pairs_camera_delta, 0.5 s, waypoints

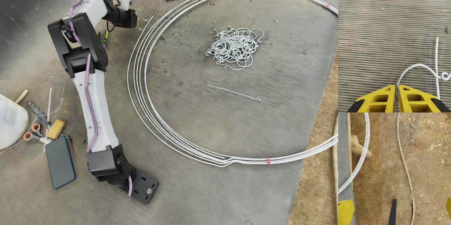R 464 47 152, 43 0 90, 84 35 -40, 94. L -152 -390 843, 40 -20 89, 90 25 -34, 3. Camera 568, -24 -43 -87

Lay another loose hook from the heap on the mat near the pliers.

R: position x=+0 y=+0 z=+0 | L: position x=+10 y=+17 z=+25 rotation rx=-1.9 ry=+1.4 rz=+0.4 grip=+20
